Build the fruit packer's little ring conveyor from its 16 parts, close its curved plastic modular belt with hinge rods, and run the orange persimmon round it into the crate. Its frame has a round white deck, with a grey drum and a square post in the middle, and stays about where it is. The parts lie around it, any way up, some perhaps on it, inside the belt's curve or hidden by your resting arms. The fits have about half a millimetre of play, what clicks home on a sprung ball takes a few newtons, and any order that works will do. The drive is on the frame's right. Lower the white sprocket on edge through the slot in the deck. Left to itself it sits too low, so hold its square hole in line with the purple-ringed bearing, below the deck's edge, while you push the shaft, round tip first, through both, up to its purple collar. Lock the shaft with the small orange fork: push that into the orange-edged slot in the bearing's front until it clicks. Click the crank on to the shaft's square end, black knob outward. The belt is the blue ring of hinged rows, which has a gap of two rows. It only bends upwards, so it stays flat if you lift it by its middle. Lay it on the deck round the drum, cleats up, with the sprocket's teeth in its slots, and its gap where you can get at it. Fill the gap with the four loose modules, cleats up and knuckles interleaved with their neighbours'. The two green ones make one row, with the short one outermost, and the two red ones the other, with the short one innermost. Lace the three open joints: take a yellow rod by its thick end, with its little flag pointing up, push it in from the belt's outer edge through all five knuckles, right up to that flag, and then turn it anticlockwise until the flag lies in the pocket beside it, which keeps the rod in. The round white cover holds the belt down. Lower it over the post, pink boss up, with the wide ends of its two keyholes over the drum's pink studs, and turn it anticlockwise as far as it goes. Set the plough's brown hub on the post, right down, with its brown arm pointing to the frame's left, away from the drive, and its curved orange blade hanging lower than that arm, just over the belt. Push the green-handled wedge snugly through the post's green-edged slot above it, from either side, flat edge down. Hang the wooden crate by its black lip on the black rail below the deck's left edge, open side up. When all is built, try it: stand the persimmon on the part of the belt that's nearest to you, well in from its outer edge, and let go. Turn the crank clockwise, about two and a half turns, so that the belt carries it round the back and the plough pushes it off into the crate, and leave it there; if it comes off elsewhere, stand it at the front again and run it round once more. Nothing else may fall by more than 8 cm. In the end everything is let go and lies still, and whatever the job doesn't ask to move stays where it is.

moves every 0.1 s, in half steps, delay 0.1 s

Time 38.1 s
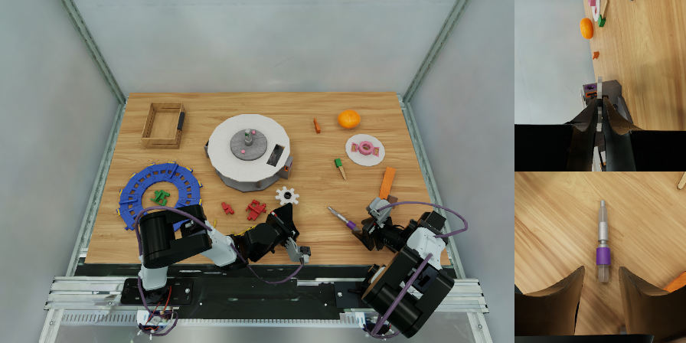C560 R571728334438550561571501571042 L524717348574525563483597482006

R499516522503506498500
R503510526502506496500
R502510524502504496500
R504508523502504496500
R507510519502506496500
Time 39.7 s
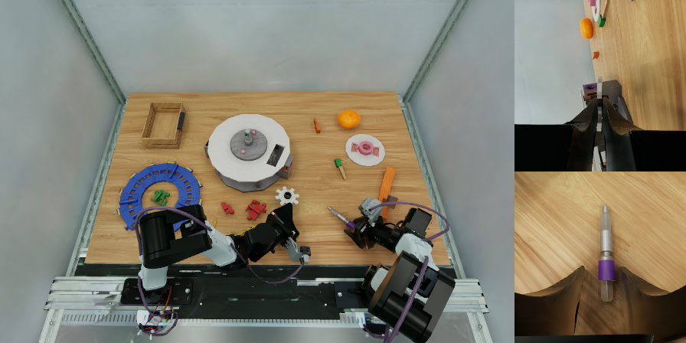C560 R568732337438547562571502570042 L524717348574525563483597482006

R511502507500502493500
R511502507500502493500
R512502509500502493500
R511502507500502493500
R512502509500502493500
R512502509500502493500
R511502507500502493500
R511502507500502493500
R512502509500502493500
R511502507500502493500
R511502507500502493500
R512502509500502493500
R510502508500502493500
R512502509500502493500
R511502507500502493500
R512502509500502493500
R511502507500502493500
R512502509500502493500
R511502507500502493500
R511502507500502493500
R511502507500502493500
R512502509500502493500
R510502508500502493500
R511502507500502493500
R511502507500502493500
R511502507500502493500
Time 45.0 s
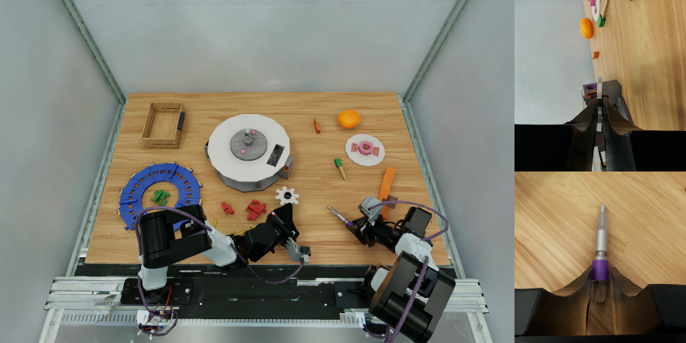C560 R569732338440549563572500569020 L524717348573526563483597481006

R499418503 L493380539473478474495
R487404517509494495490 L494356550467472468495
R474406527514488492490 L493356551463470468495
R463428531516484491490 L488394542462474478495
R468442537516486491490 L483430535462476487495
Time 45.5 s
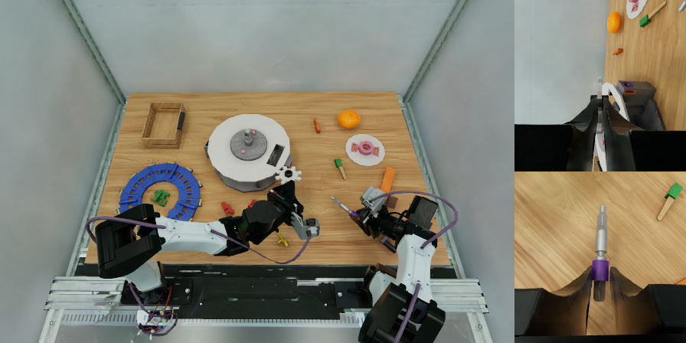C560 R567717342439548564567488573020 L524686356571517569509594468006

R477450544519488489490 L481450532464478493495
R489456541519494489490 L484472521473484497495
R492452549525492488490 L485458522475484494495
R492452553529492486490 L484442523475482489495
R487448561532488484490 L487418529474480483495
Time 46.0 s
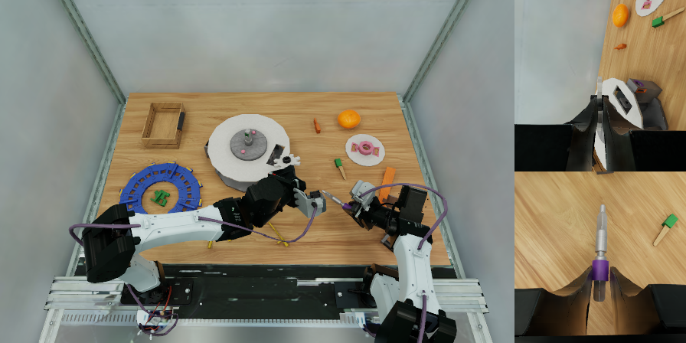C560 R563713347437547562560479577020 L523678360565525572516588454006

R492454553529490486490 L486426524481482483495
R491460556530490485490 L483432522479482484495
R490468559532490484490 L481440523477482488495
R482472564536486482490 L484424528473480486495
R487472554531490486490 L488438523480482486495
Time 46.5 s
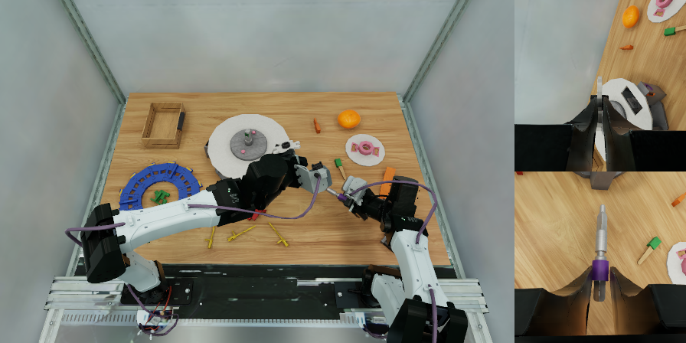C560 R559711354435546561551466579020 L522659364562524575532580448006

R486486564537488481490 L489456529473480486495
R480498572544482476490 L491480536465476488495
R481504559537484481490 L492494535468480493495
R481512562542482477490 L489506537468476484495
R480508572550482475490 L485532534464476482495
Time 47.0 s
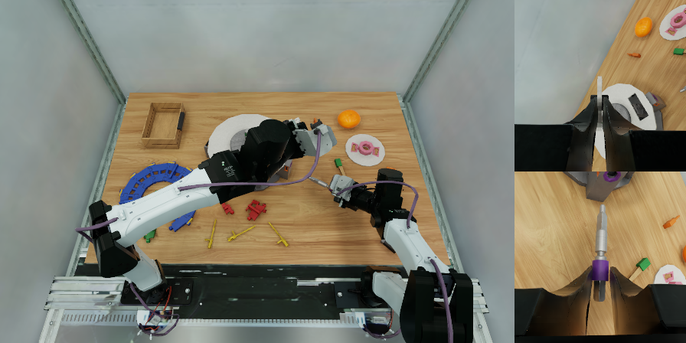C560 R555714362434544561540453578020 L521647370557525578547568444006

R465508578550480475490 L490562543459472478495
R455504573547482477490 L492582549459470473495
R469480558541490483490 L493596548458470471495
R487466545536496490490 L496602544459470469495
R500464532526500494490 L500588532468478477495
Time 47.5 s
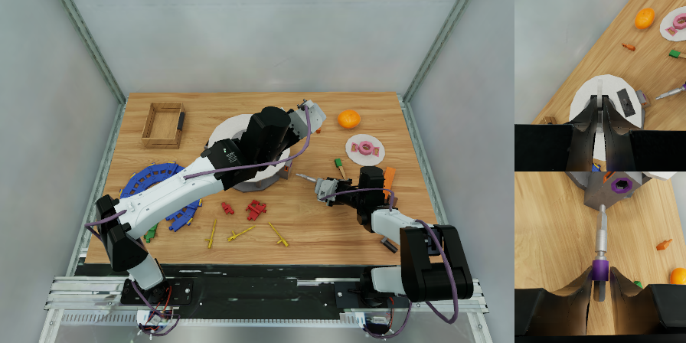C560 R547720371432541560526437573020 L517656378547534582567547442006

R501472522520500495490 L504594530467480475495
R502480515514500496490 L507594535468478473495
R502480515514498496490 L508572530474482476495
R501482513512498497490 L505580536472480472495
R501482513512498497490 L505586536469478472495
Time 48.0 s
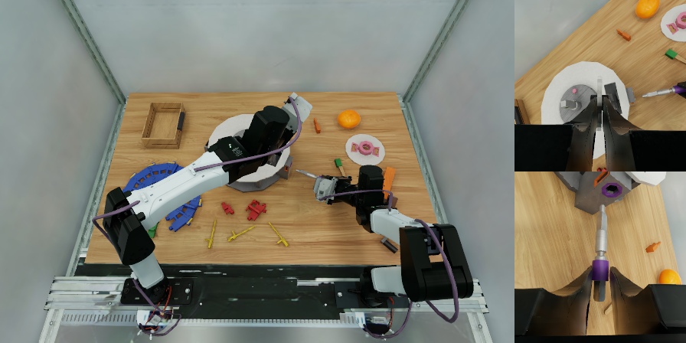C560 R548719372432540562526435571020 L515669383542542581579528445006

R500482512512498497490 L507572531476482475495
R500482512512498497490 L508576533475482477495
R500482512512498497490 L507572528476484479495
R500482512512498497490 L509568527478484478495
R498482513512498500490 L505562525480486482495
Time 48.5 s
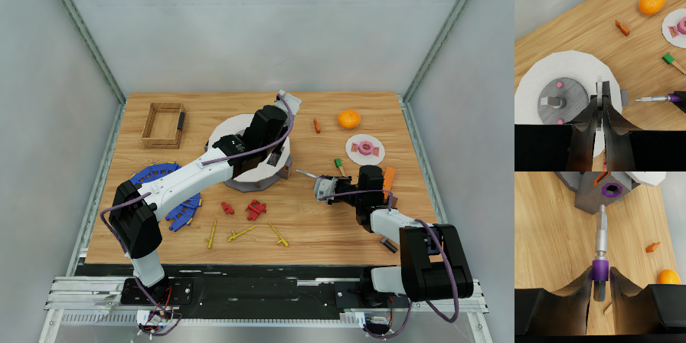C560 R548718372432540562526434571020 L515679389539547580587510452006

R499484510511498498490 L506558518485490486495
R500488507507498500490 L508552514487492489495
R499492505 L509548511490494492495
R500492504 L509546511491496493495
R500494504 L506546510493496495495
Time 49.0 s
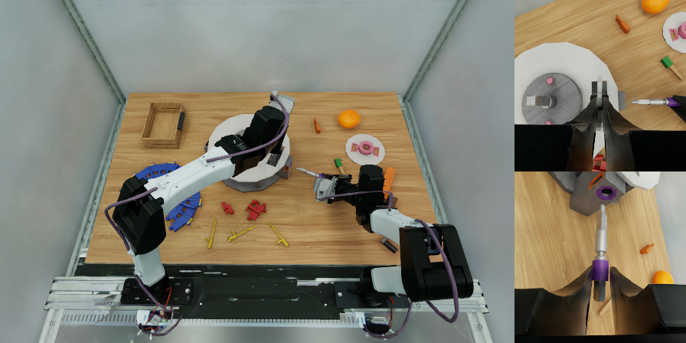C560 R548717373432538563526432569020 L515684390538549579589502455006

R499494503 L504546511494496497495
R499494503 L504544511494496497495
R499494503 L504540511495496499495
R499494503 L503534510495496499495
R499494503 L503530510
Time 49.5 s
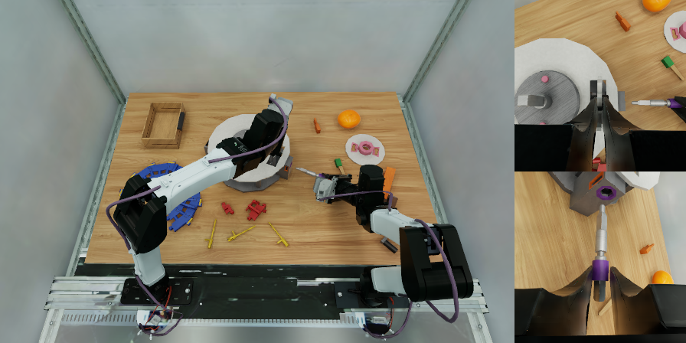C560 R548717373432538563525432568020 L515687391538549578590500456006

R499494503 L502528508
R499496503 L502528508
R499496503 L501530506
L501530506
L501530506
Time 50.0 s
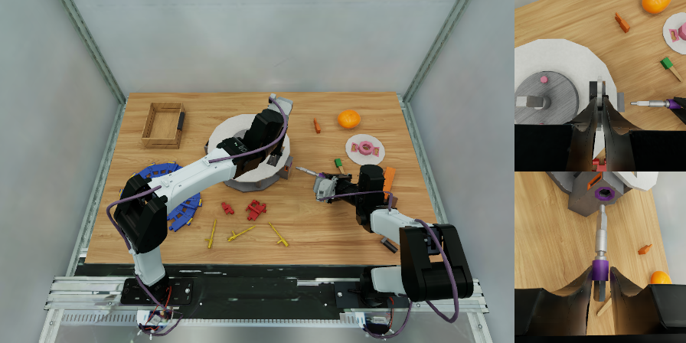C560 R548717373432537563525431568020 L515687391538549579590499456006

L501530506
L501528506
L501526506
L499522505
L499518505
L499518505
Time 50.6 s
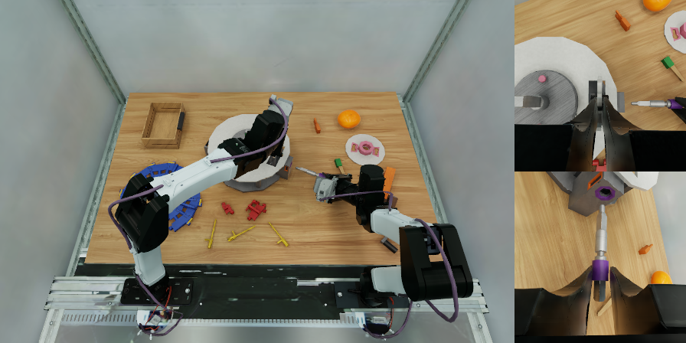C560 R548717373432537563525431568020 L515689391538549578590499457006

L500518504
L500518504
L500518504
L500516504
L499512503
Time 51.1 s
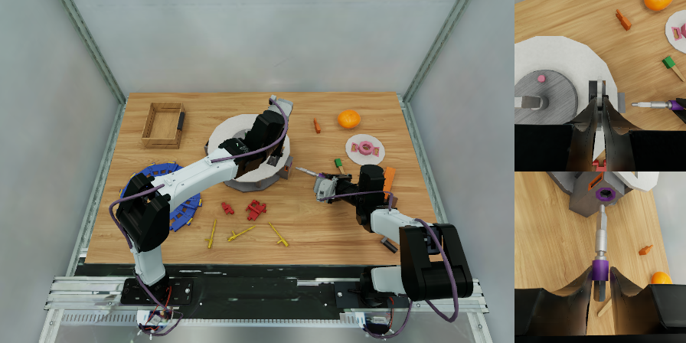C560 R548717373432537563525431568020 L515690392537550578590499457006

hold
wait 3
L500502500
L498508501
L496520500500498500495
L495528503501498497495
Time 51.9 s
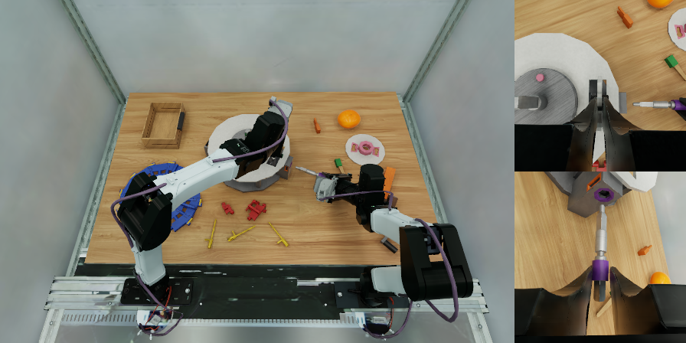C560 R548716374432537563525431568020 L515692392537551578591499458006

L497538502
L500542504
L505540504
L506534506
L506528506
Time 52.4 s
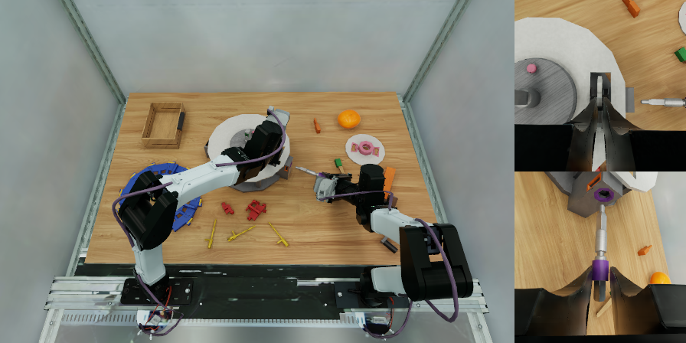C560 R548716374432537563525431568020 L514702392536551578591499459006

L505522504
L505522504
L505518504
L503512505
L502512503
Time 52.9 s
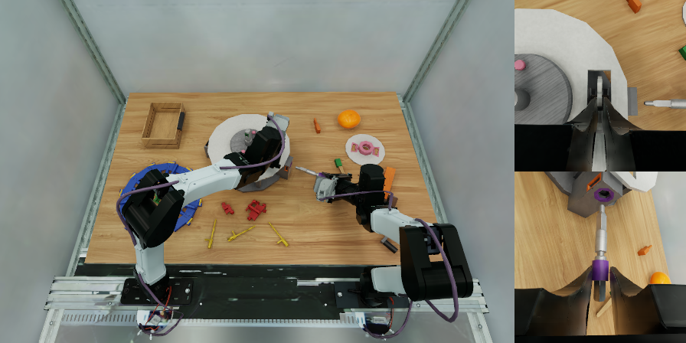C560 R548716374432537563525431568020 L514706392537551578591498458006

L502512503
L501512502
L501508502
hold
hold
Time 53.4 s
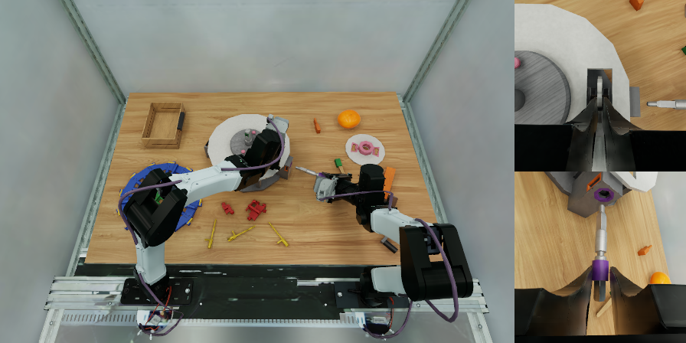C560 R548716374432537563525431568020 L514708392537550578591498458006

hold
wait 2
L501504502
L501506502
L501506502
hold
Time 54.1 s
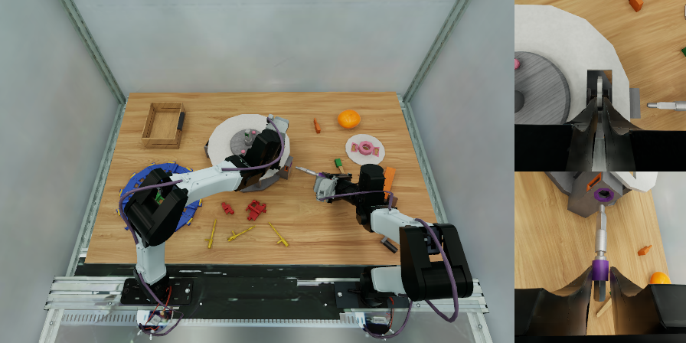C560 R548716374432537563525431568020 L515709392537550578591498458006

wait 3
R496502505
R491502508499502503490
R488502512
R489500509500502504490
R492498507
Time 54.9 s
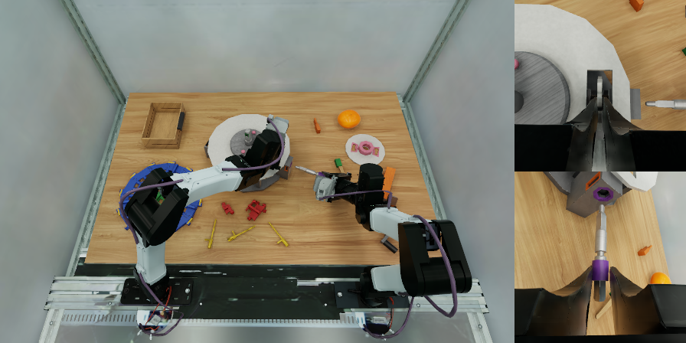C560 R547717375432537563525431568020 L515709392537550578591498458006

R496498505
R497500502
R496502500
R496502500
R496502498
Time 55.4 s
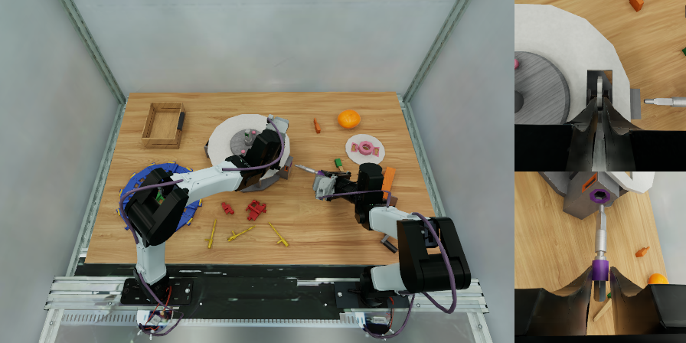C560 R547716376431535564526430567020 L515709392537550578591498458006

R496502498
R496502498
R496502498
R496502498
R496502498
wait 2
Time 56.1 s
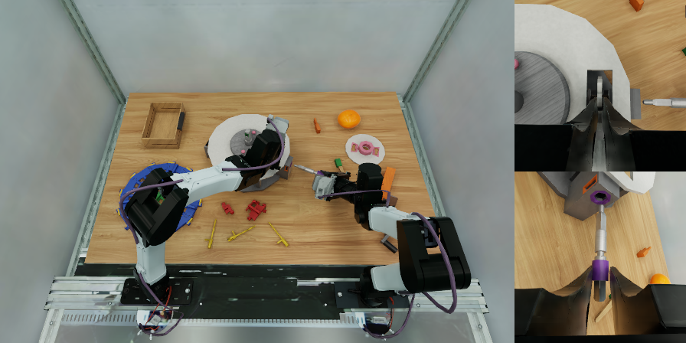C560 R547717375431535564527431567020 L515709392537550578591498458006

hold
hold
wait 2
R496500500
R491500501
R488500500
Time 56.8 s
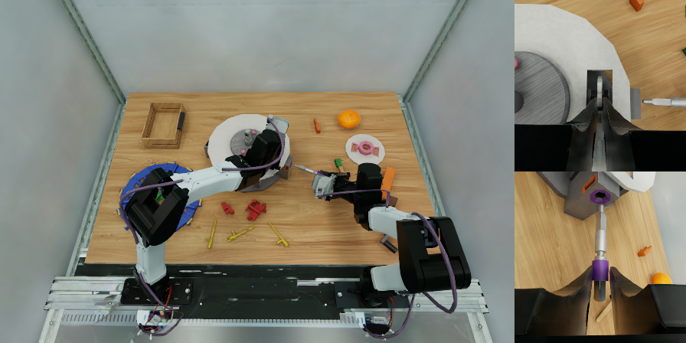C560 R546717375432536564527431567020 L515709392537550578591498458006

R487500501
R494500501
hold
hold
hold
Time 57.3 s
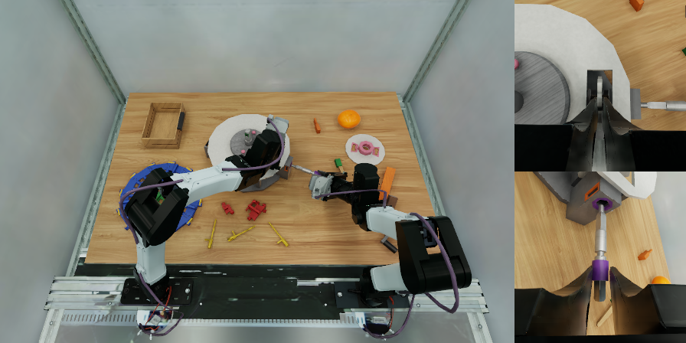C560 R544716375432536564527431567020 L515709392537550578591498458006

R499502503
R498500504
R492502507
R487502510
R487502510
R488500512
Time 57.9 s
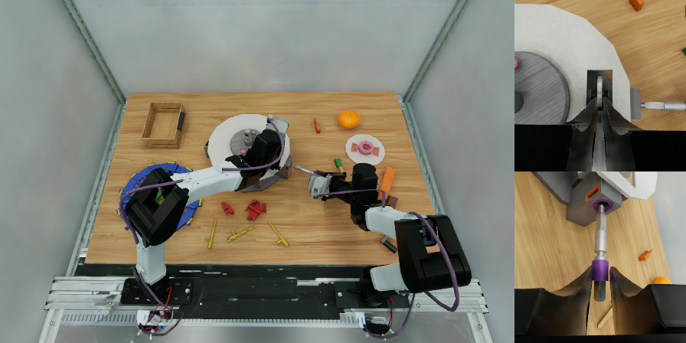C560 R543717376432536563527432568020 L515709392537550578591498458006

R486496513
R488496512
R492498510
R498498508
R500500507
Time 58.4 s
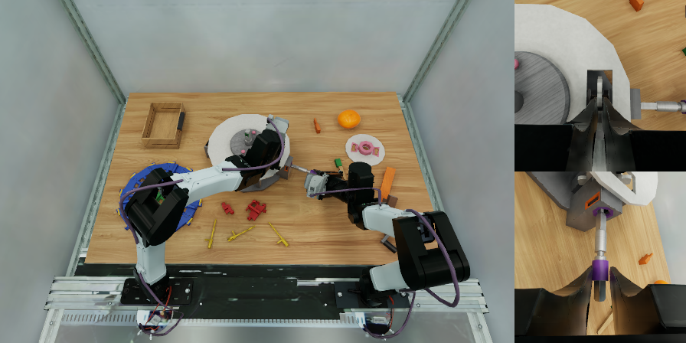C560 R541717376432536564527431568020 L515709392537550578591498458006

R500500507
R499500505
R499498505
R499498505
R499498505
R499498505
R499498505
R499498505
R499500505
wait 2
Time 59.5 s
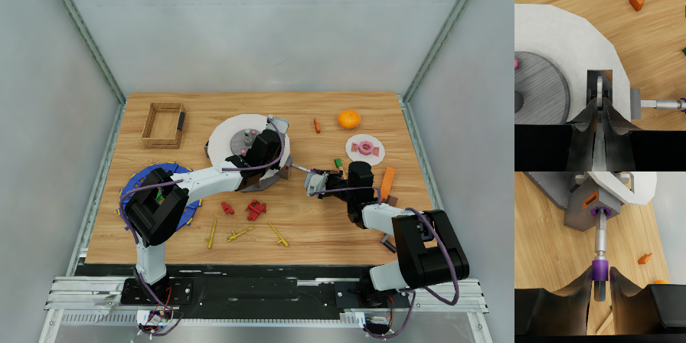C560 R541717377432536564527431567020 L515709392537550578591498458006

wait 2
R497498502
R494500501
R489500504
R487500505
R491500505
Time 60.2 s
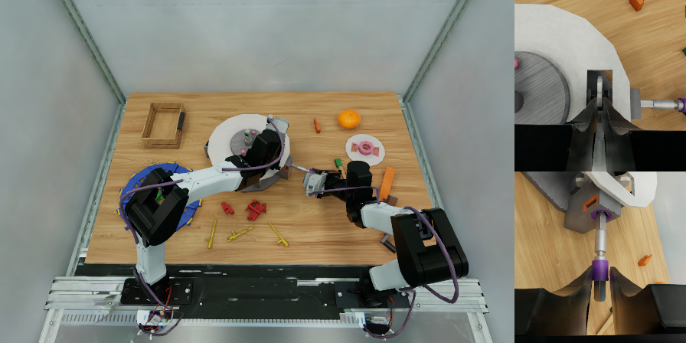C560 R540717378432536564527431568020 L515709392537550578591498458006

R490500506
R490500506
R491500505
R490500506
R490500506
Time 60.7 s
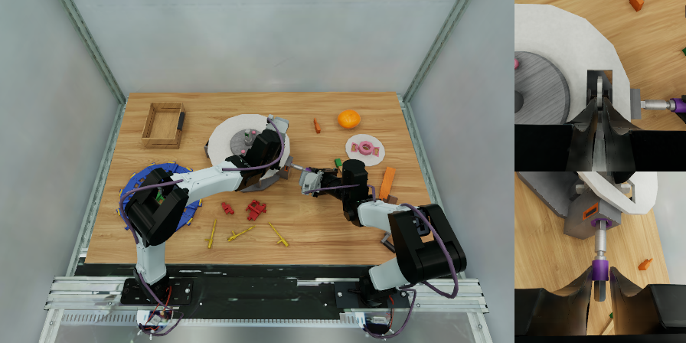C560 R538716379432536564527431567020 L515709392537550578591498458006

R491500505
R496500505
hold
hold
hold
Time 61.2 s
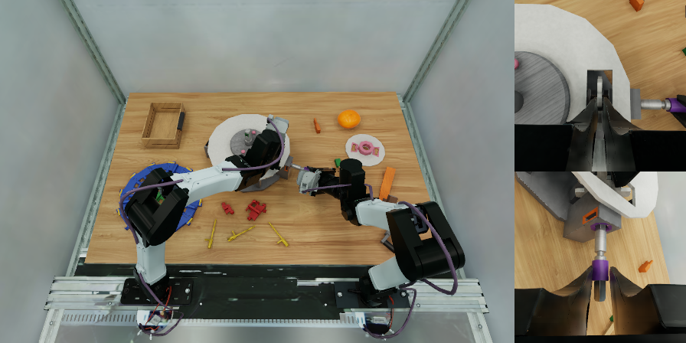C560 R536717379432536564527431568020 L515709392537550578591498458006

hold
R498500501
R495500503
R489500504
R485500506
R489500504
R490500506
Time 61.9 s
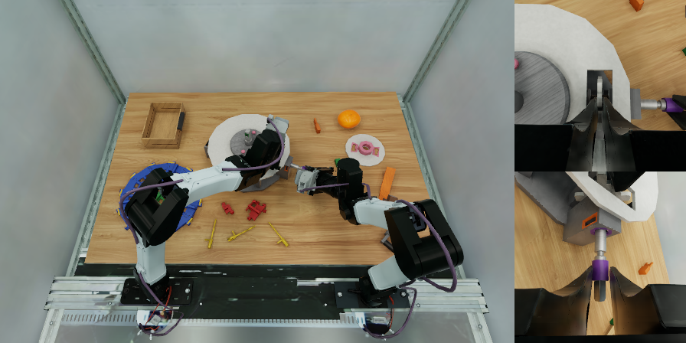C560 R534717380432536564527431567020 L515709392537550578591498458006

R487500505
R487500505
R490500503
hold
hold
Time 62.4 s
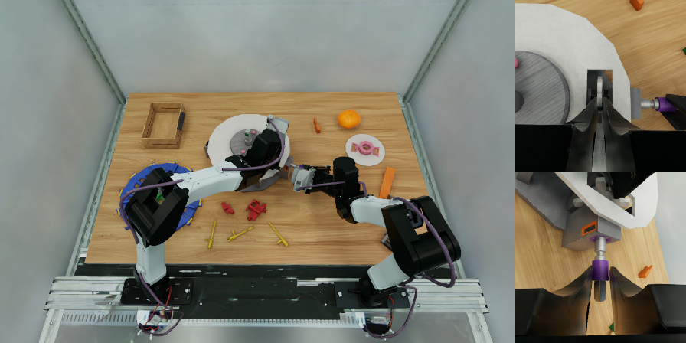C560 R533717381432536564527431567020 L515709392537550578591498458006

hold
R494500501
R489500504
R489500504
R485500506
R483500507
R483500507
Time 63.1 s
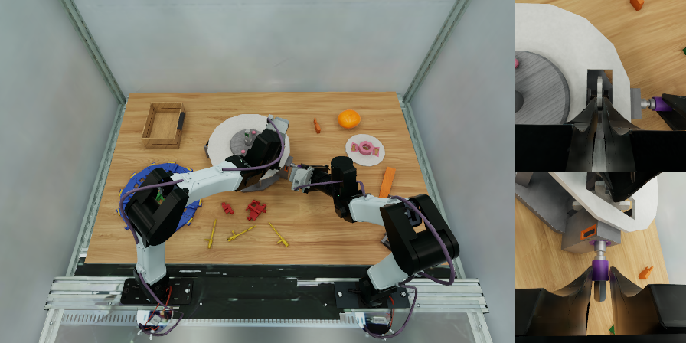C560 R531717382432536564527431567020 L515709392537550578591498458006

R489500504
R494498501
R496500500
R496498500
R496500500
R496498500
R496500500
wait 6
R494500501
R492500502
R486498504
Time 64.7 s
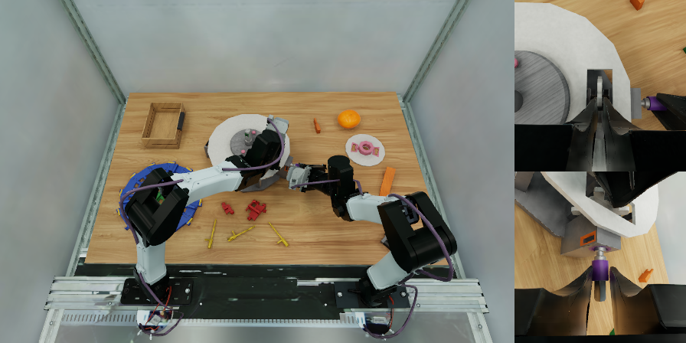C560 R530717383432536564528431567020 L515709392537550578591498458006

R482498506
R482498506
R479498508
R476498510
R476498510
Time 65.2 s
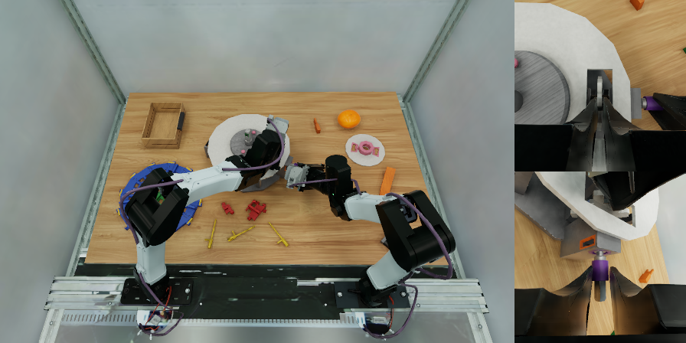C560 R529717383433536565528432567020 L515709392537550578591498458006

R500500500500500500490
R500500500
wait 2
R493498500
R487496501501498502490
R485496502
R480494502504498502490
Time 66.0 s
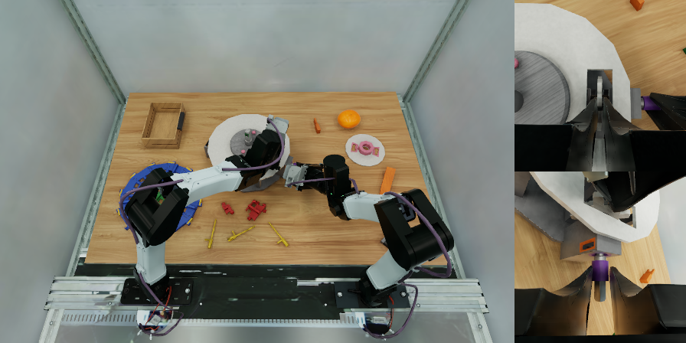C560 R528717384434537566529432567020 L515709392537550578591498458006

R500500500500500500490
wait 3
R496498498
R490498499499498503490
R487496501
R482494501502496503490
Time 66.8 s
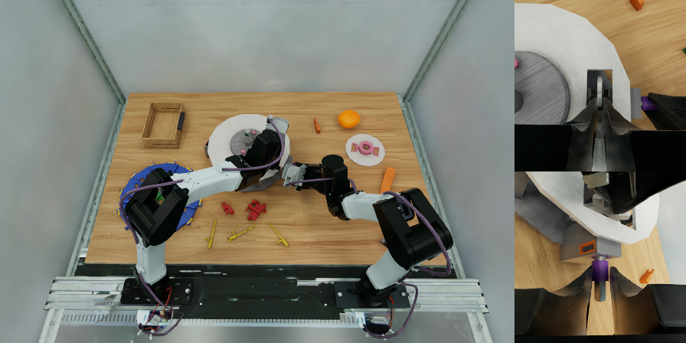C560 R527717384435537566530432567020 L515709392537550578591498458006

R478492501502496503490
R473492502502494503490
R476492502502494503490
R478492501502494503490
R500500500500500500490
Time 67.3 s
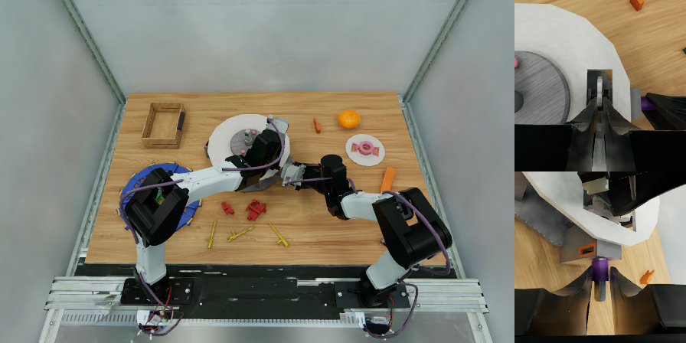C560 R527717384435537566530432567020 L515709392537550578591498458006

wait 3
R499500498500500500514 L500500500500500500514
R500500500500500500512 L500500500500500500512
R500500500500500500511 L500500500500500500511
hold
R501504497
R501504497
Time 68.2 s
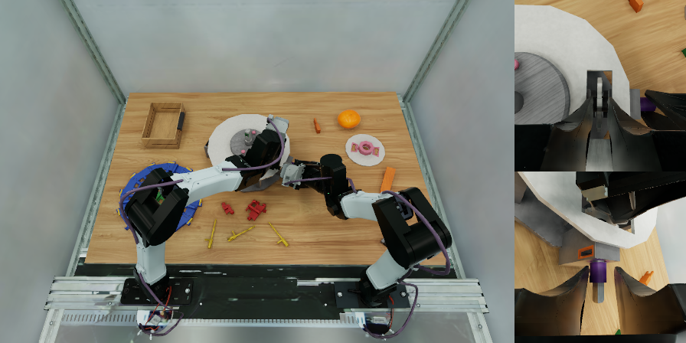C560 R526717385434536566530432567031 L515709392537550578591498458017

R501504497
R502504499
R503504498
R503504498
R503504498
R503504498
R503504498
R503504498
R502504499
R501504497
R501504497
R503504498
R503504498
R503504498
R501504497
R501504497
R501504497
R501504497
R502504499
R501504497
R502504499
R502504499
R503504498
R501504497
R501504497
R500506496500500500469
R501506495500500500469
R501506495500500500481
R502506496500500500481
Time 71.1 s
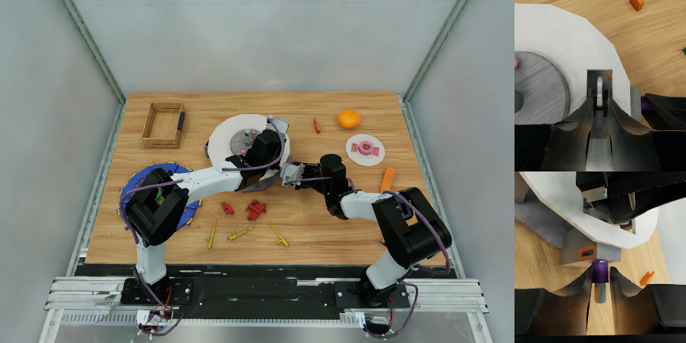C560 R526717385434536566530432567020 L515709392537550578591498458017

R502506496500500500481
R502506496
R501506497
R500506496
R501506495
R502504496
R502506496
R502506496
R501506495
R502506496
R501506495
R502504496
R502504496
R502506496
R502506496
R501504495
R502506496
R501506495
R502504496
R501506495
R502506496
R502506496
R502504496
R500504496
R496506498
R495506499
R494504501
R496504500
R496504500
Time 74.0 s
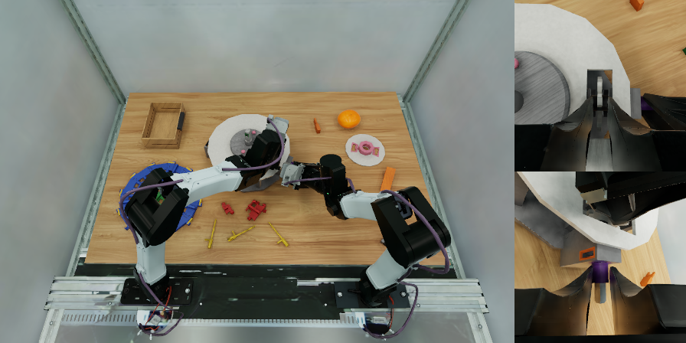C560 R526717385434536566530432567020 L515709392537550578591498458017

R496504500
R496504500
R496504500
R496504500
R496504500
R496504500
R497504499501500497514
R497504499501500497514
R497504499501500497513
hold
R504498502
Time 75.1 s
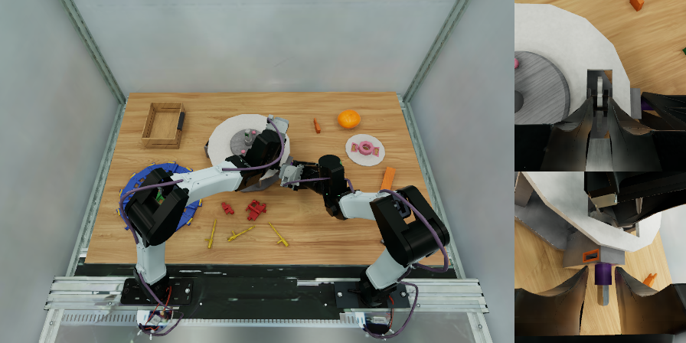C560 R525718384434536565530433568033 L515709392537550578591498458017

hold
hold
hold
hold
hold
L500494500
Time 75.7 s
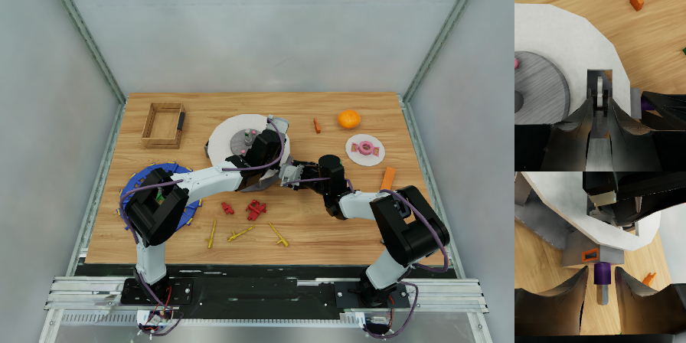C560 R525718384434536566530432567033 L515709392537550578591498458017

L498488501
L497460499
L496432500
L473416490502498499500
L454404481505496497500
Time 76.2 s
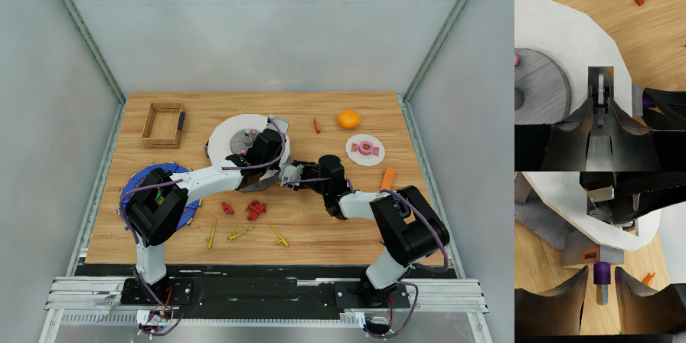C560 R525718385434536566529432567033 L514708392536552577591499458017

L431406469504496495500
L441434474
L433462469498496501500
L431482466496498505500
L418486455492498507500
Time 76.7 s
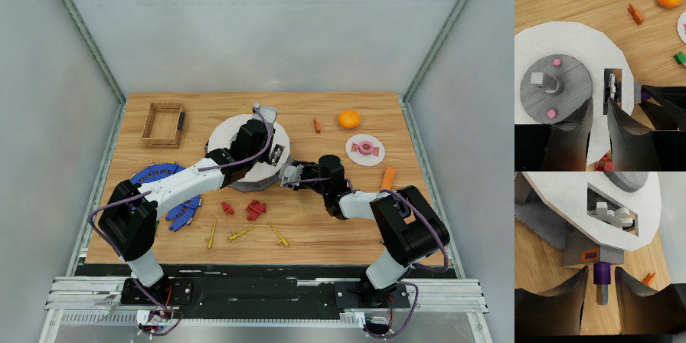C560 R525718385434536566529432567033 L504694388535549580592497461017

L430478464496498505500
L431466466
L430470464499498503500
L418478455496498505500
L433482465496498505500
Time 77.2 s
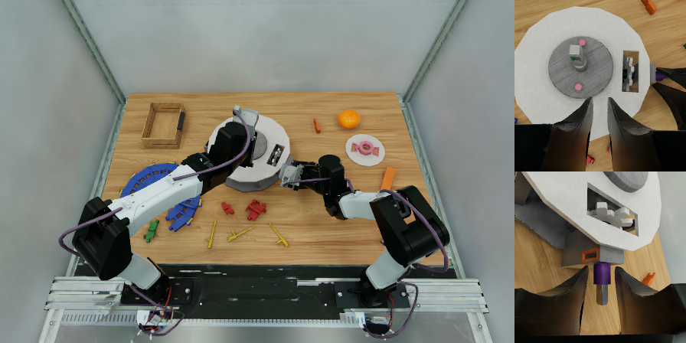C560 R525718385434536566529432567033 L491688382533550580593497464017

R502498496 L433478465
R503496494 L431484461496500505500
R506494490 L417488453495500507500
R506496490 L433490460497500506500
R513494479 L436490461496500505505
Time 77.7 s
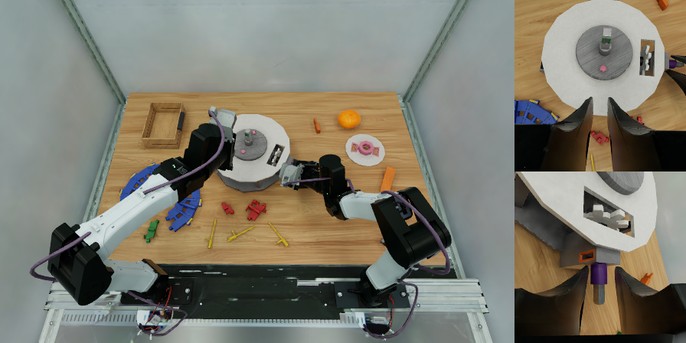C560 R525715385434534567530431566033 L477681376531549581594497467017

R519494468 L432498459494500506505
R526492457495500499500 L419506452492500507500
R522500462494500497500 L435506459494500506500
R519488477491504501500 L436508458494502506500
R521478492486508504500 L436516458494504506500
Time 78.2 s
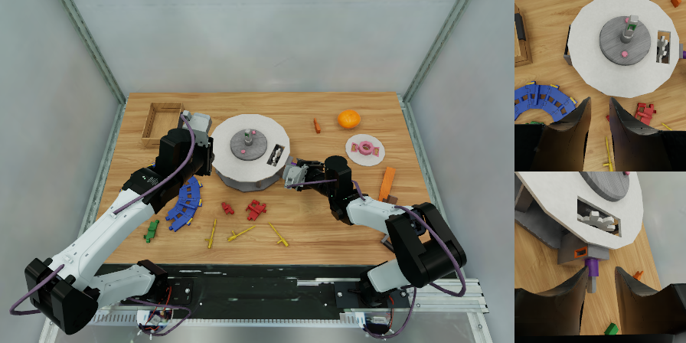C560 R527708381433532567531429564033 L465677370528549583595497469022

R526462501483514507500 L422524453492502507500
R524460509486514508500 L439520459494502506500
R523460524487518514500 L444516459494504506509
R525476532482520517500 L443522457494506506509
R529478541480524521500 L426530453491504505507
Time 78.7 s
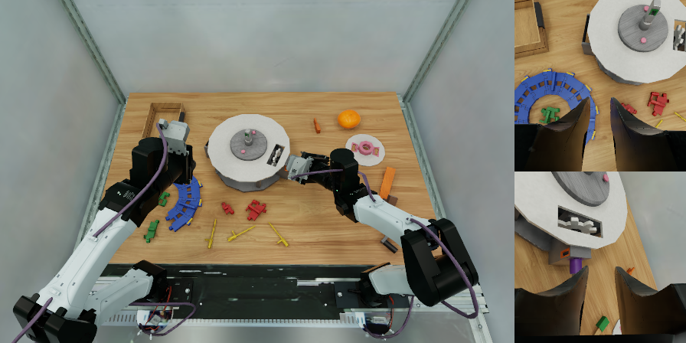C560 R530699382436531570538433564033 L450678364525550583596498472030

R524482537483522519500 L444526459493504504500
R522498538484522521500 L451522459493508504507
R525520539483522522500 L451526459491510505506
R530526547482526524500 L436532454490508503505
R526512545489522520500 L451528459492508502500
